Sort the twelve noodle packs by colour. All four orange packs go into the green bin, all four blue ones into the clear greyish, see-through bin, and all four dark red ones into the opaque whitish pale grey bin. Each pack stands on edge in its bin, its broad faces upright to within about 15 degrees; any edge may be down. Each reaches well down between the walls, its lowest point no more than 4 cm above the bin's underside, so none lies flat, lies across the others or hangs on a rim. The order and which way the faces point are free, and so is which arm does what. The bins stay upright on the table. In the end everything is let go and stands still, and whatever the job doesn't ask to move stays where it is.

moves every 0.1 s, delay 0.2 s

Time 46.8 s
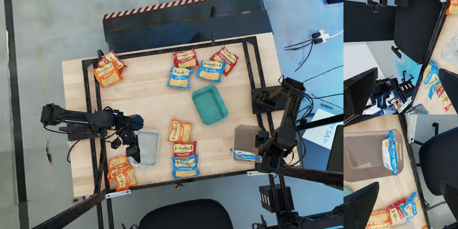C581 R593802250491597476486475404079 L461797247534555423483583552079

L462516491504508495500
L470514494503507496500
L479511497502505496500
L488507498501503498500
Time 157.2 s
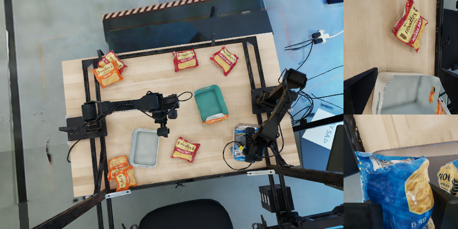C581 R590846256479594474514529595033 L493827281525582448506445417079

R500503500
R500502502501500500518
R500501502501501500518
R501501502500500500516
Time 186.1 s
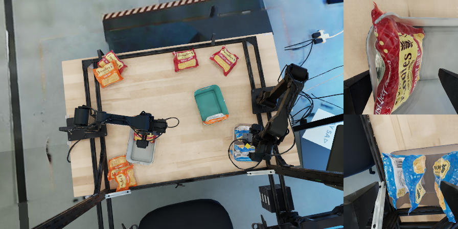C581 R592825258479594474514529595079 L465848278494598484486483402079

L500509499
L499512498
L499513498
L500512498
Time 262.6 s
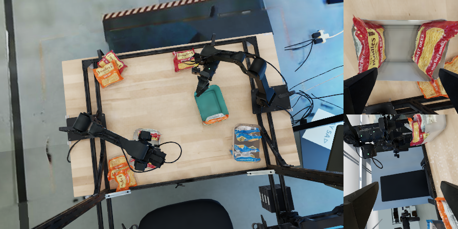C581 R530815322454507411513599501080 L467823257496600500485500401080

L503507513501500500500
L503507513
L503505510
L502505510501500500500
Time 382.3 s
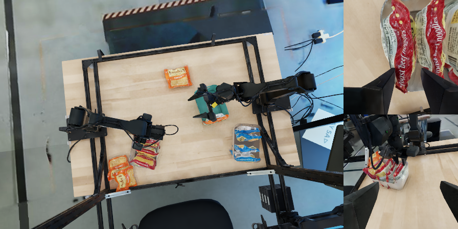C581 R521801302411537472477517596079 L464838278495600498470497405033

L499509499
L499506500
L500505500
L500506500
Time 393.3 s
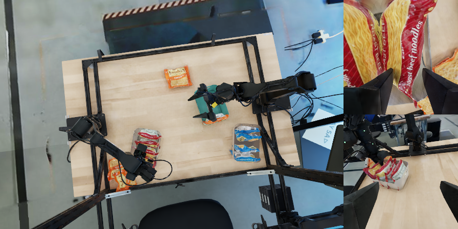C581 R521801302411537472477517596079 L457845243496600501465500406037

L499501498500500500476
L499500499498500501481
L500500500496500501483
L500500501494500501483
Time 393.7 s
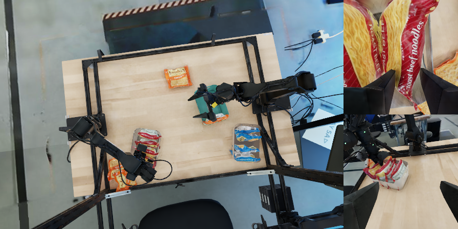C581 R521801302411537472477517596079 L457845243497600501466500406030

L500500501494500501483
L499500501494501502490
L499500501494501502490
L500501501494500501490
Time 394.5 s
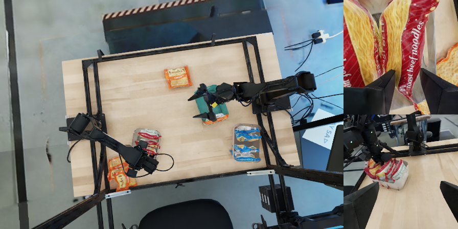C581 R521801302411537472477517596079 L458845244494599486467485407030

L498503499
L498503499
L498503500
L499502500
L498502500
L499502499
L499503500
L499502500
L498502500
L498502500
L498503500
L499502499
L499502499500501501514
L499502499500501501505
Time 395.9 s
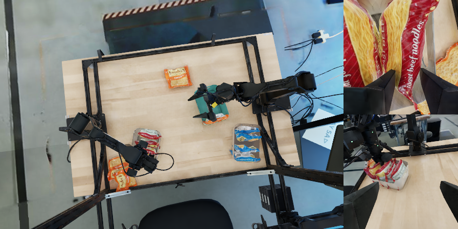C581 R521801302411537472477517596079 L458845244495599485467484407030

L498502500500500501507
hold
L500494501
L500487501
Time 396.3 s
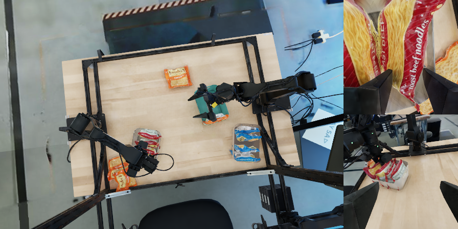C581 R521801302411537472477517596079 L457846244493599484466483407038

L501488502
L501488502
L501487503
L501488502
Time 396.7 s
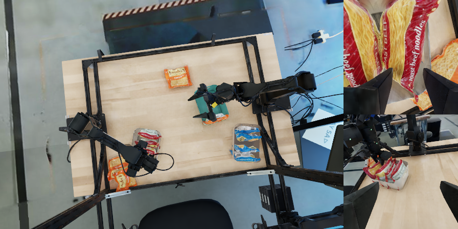C581 R521801302411537472477517596079 L457842244493599485467483407039

L501488502501499499500
L500486501
L500487501
L500488501504496500500
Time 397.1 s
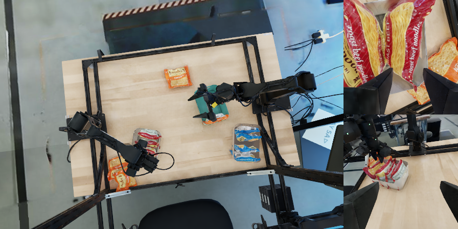C581 R521801302411537472477517596079 L458837245493599485467484407039

L500487500507492500500
L500485500508491500500
L500486500507492499506
L501485500507492499506
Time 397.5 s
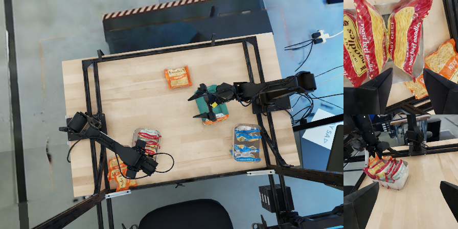C581 R521801302411537472477517596079 L458832245495599491473490404039

L500485499507491499500
L500491500505494500500
L500498500
hold
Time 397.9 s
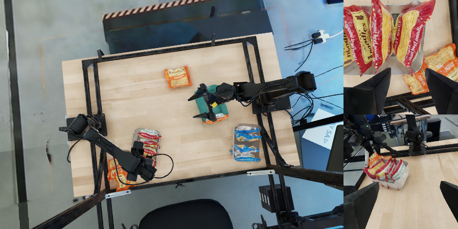C581 R521801302411537472477517596079 L458826245496600500484500401044

hold
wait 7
L500506500500504500494
L500512499500508500494
L500514498500510500500
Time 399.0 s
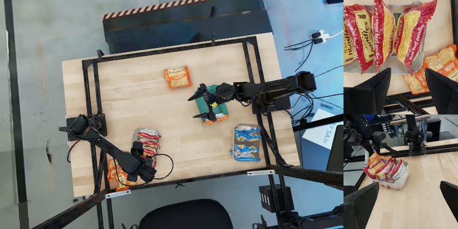C581 R521801302411537472477517596079 L458826245496600501484501401043

L500511498500508500500
L500512499500507500495
L500513498500507500495
L500513498500507500500
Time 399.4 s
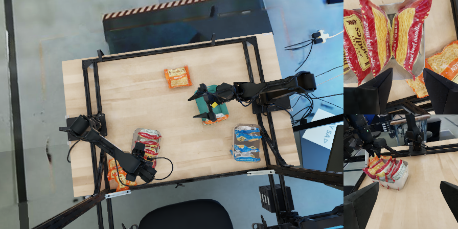C581 R521801302411537472477517596079 L458831244496600501472500404038

L500513500500504500500
L500513500
L500508500
L500507500
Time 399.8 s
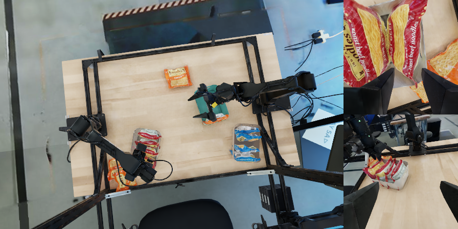C581 R521801302411537472477517596079 L457836244496600502465500406035

L500508500
L499509500
L500508500
L500508500
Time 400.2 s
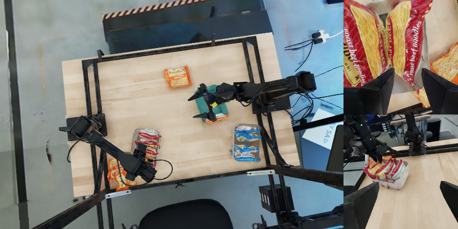C581 R521801302411537472477517596079 L457840244496600502465500406035

L500508501
L499508501
L499508502
L498509503
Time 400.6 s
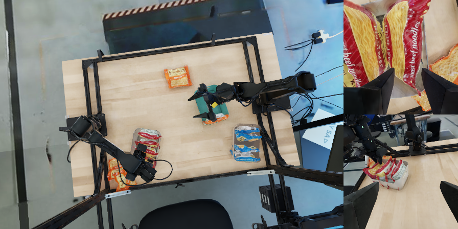C581 R521801302411537472477517596079 L458841243497600500465499406035

L498510502
L499511502
L499511503
L499509503
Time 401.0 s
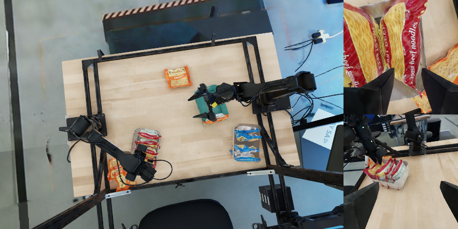C581 R521801302411537472477517596079 L458841242498600498465498406035

L499507502502500501478
L498507501502500501478
L498508503500498503485
L498504505496497504492
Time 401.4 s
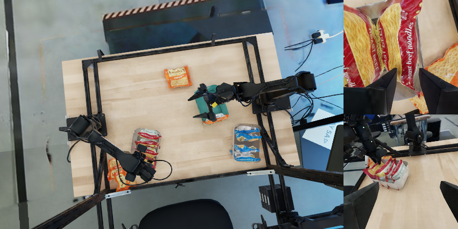C581 R521801302411537472477517596079 L458841241499600496465496407024

L499502505493496504494
L499503504493496504495
L499504503493496505500
L498504503493497505500
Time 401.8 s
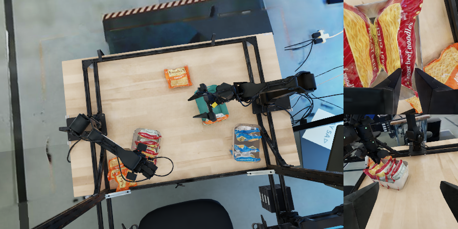C581 R521801302411537472477517596079 L458841242496599488469487406016

L498505502493498504500
L497506501493498504500
L496506501494498504500
L497506501494499504500
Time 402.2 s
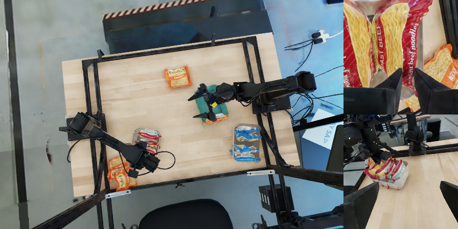C581 R521801302411537472477517596079 L458841242492597477474475407014

L497507500497500503500
L497509500
L496508501
L497506501
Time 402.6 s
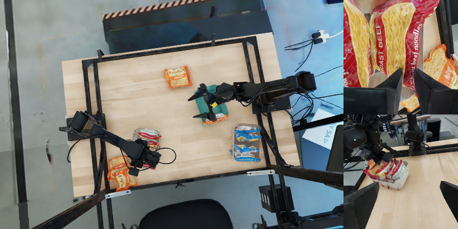C581 R521801302411537472477517596079 L458842242491595469476468408014

L498505501
L498505501
L497505501
L497505501
L497505501
L497505501
L497505501
L497505501
L497505501
L497506501
L497505501
L496505502
L497505502
L498505501
L498505501
L497506501
L496499502502500502500
L495494503503499502500
L498491504509499500512
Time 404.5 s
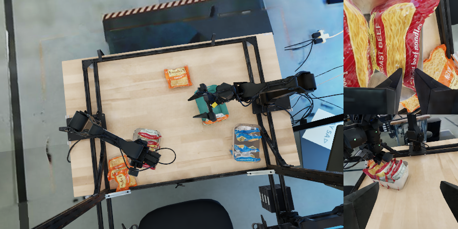C581 R521801302411537472477517596079 L458842242491595469476468408014

L499490505514499498512
L502488505516498496522
L502488504516498495516
L501493503510499497509
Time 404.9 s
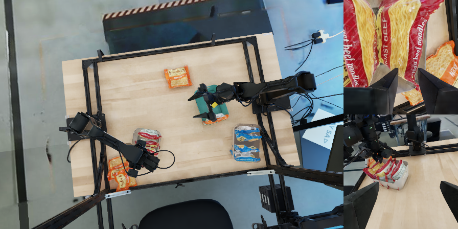C581 R521801302411537472477517596079 L457839244490598483477482404027

L501498502504500499500
hold
hold
hold
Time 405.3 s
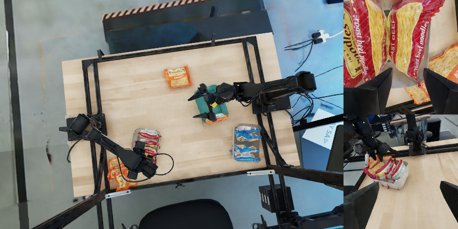C581 R521801302411537472477517596079 L457837245494600495478494403039

hold
L501504500502500499500
L503509500504500498500
L503509500504500498500
L502509500
L501509500
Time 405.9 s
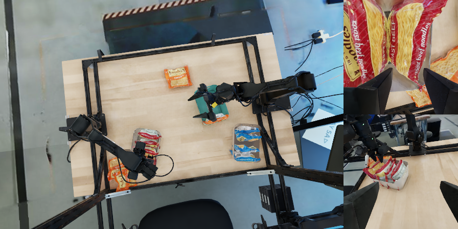C581 R521801302411537472477517596079 L458839245495600498477497403039

L500508501
L499507501
L499509500
L499509501
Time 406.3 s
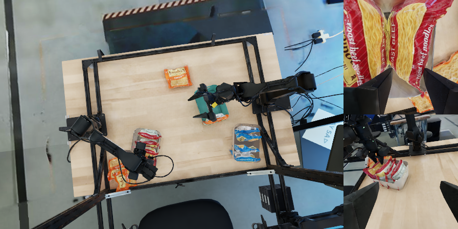C581 R521801302411537472477517596079 L458841244496600499477498403039

L499509502
L499510502
L499510502
L499511502
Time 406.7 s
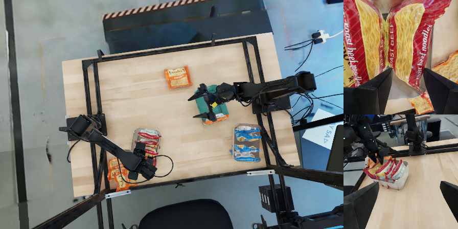C581 R521801302411537472477517596079 L458842244498600497477497403039

L499511503
L499511502
L499512502
L500514503
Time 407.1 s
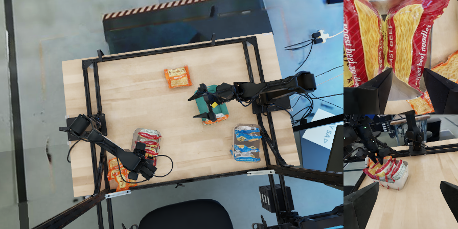C581 R521801302411537472477517596079 L458842244499600496477496403039

L499515502
L499518502
L500519503
L500518501501500501481
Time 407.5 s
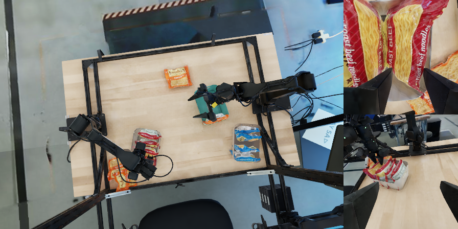C581 R521801302411537472477517596079 L458842243499600495477495403039

L499519500502500501481
L500518501502500501487
L501519506503499502500
L500518506503499502500
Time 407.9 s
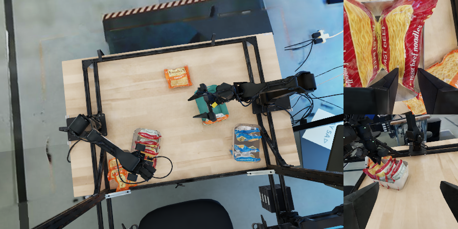C581 R521801302411537472477517596079 L458842242500600494476494403023

L501518506503499502500
L501518506503499502500
L500518506503500502500
L500518507
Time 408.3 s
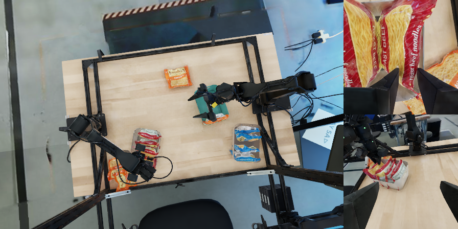C581 R521801302411537472477517596079 L458842241499600494476494403023

L500518507
L500518506
L500518506
L500518507
L500518506
L500518506
L500519507503499502500
L500520506503500503500
L499514506503500503500
L500509505503500502500
L500509507503500502500
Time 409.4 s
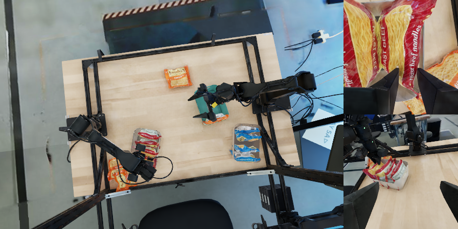C581 R521801302411537472477517596079 L458842241499600494476494403023

L499508509503500502500
L499508511503499502500
L499508511503499502500
L499508511503500502508
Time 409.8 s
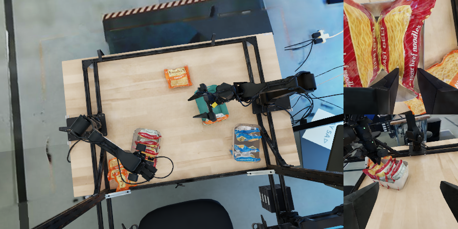C581 R521801302411537472477517596079 L458842242498600494476493403023

L499508511503500502508
L498509509503499502510
L497509508503499502505
L497511507503500502506
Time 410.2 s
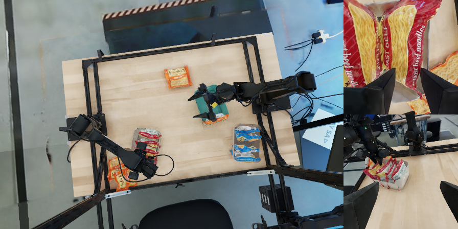C581 R521801302411537472477517596079 L459842243498600493476493403033

L497513506503500502500
L497513506503500502500
L497514506503499502500
L497517505503499502500
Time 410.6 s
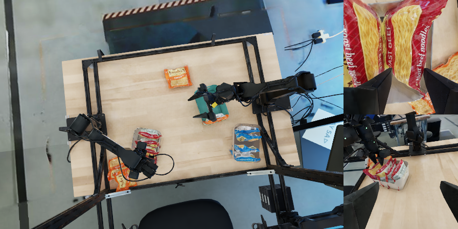C581 R521801302411537472477517596079 L459842244499600494476494403040

L497518505503500502500
L497519506503500502500
L497521506503500502500
L497523506503500502500
L497522507503500503500
L497523507503499503500
L498522506503499502500
L497523507503500502500
L498522506502500502500
L497523507503500503500
L497523507503499503500
L498522506503499502500
L498522507503500502500
L497522507503500503500
L497522507503500503500
L498522507503500502500
L498522507503499502500
L497522507503499502500
L498522507503499502500
L500500500500500500500
hold
L499502502
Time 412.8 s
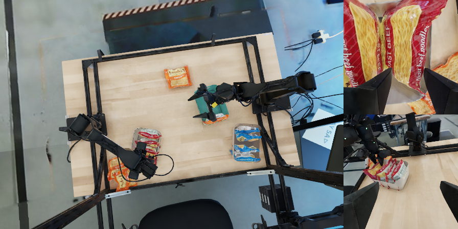C581 R521801302411537472477517596079 L459842244499600494476494403040

L498499503
L498494503502500502500
L497490503503501503500
L498493503503501502500
L498491501502502501500
L498490500501503501500
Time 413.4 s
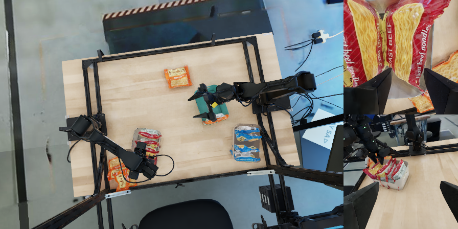C581 R521801302411537472477517596079 L458841245495600498476497403040

L497492500501506500500
L496497501502509499500
L496499501502510499500
L496500501502510499500
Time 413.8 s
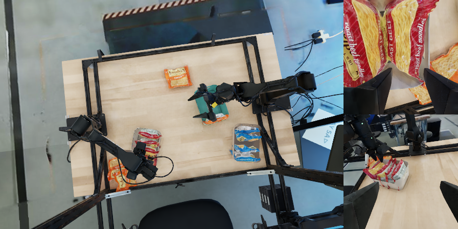C581 R521801302411537472477517596079 L457838245494600500470498405040

L497500501501506500500
hold
hold
hold
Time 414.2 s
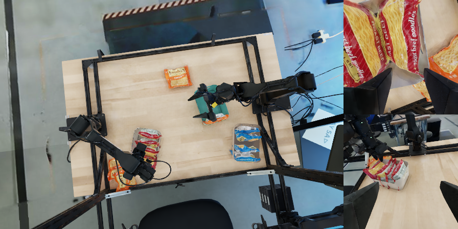C581 R521801302411537472477517596079 L456838245495600502459500409040

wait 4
L500503500
L500505500
L500507501
L501504500
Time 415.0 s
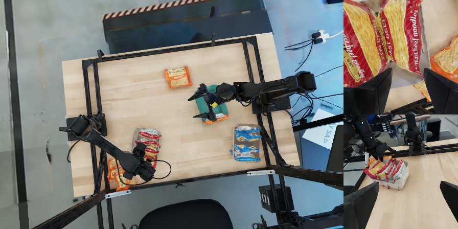C581 R521801302411537472477517596079 L456838245495600502459500409040

L501504500
L501505500
L501505500
L501505500
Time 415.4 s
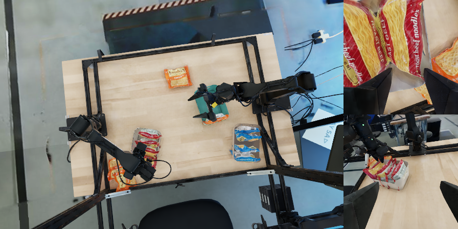C581 R521801302411537472477517596079 L456840245495600502459500409040

L501505500
L501505500
L501506500499500501500
L500505500
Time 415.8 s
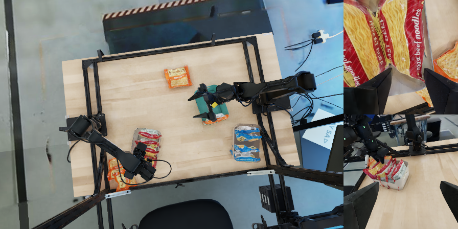C581 R521801302411537472477517596079 L456841245495600502460500408040

L500505501
L500506501499500501500
L500507501
L500506502
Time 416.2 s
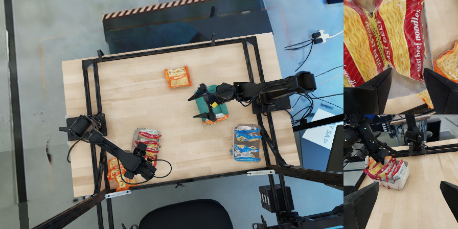C581 R521801302411537472477517596079 L456843245494600500460498409040

L500504502
L500502501
L500502501
hold
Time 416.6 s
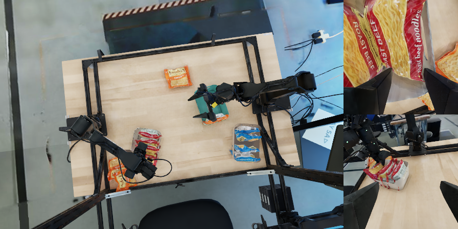C581 R521801302411537472477517596079 L456844245494600499460497408040

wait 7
L500502499499500500500
L500503500498500501500
L500505501
L500505501498500501500
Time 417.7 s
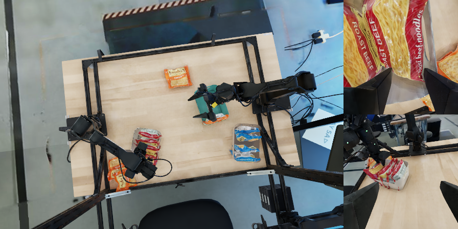C581 R521801302411537472477517596079 L456845245494600499460496408040

L500506500
L500504500
L500504500498500501500
L500505501
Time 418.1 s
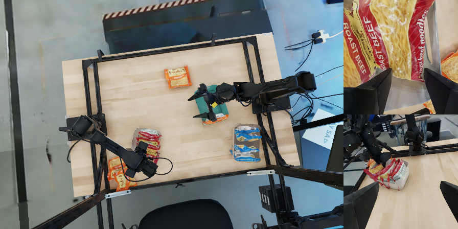C581 R521801302411537472477517596079 L456847246492600497460494409040

L500505500
L500503500
hold
hold
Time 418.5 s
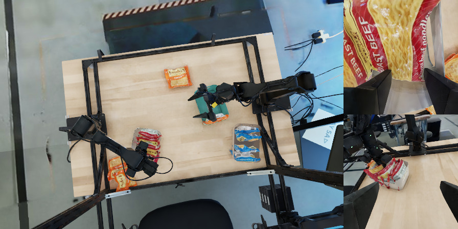C581 R521801302411537472477517596079 L456849246492600495460492409040

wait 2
L500494501
L500487500
L500484501501500499500
L500488500
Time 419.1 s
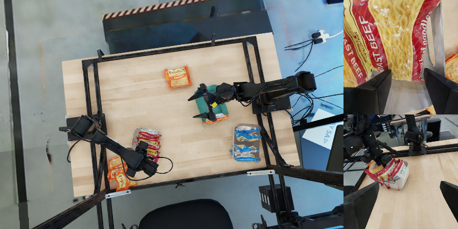C581 R521801302411537472477517596079 L456848246492600495460492409040

L500488500501499499500
L500486500
L499484501502499499500
L499488500
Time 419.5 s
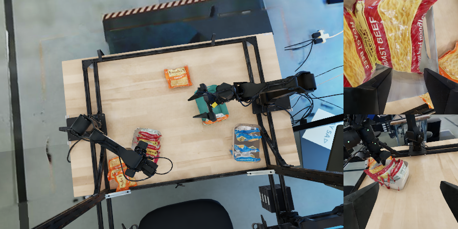C581 R521801302411537472477517596079 L456843246492600497461494408040

L501488501
L501486501500499499500
L501484500501498499500
L501484501
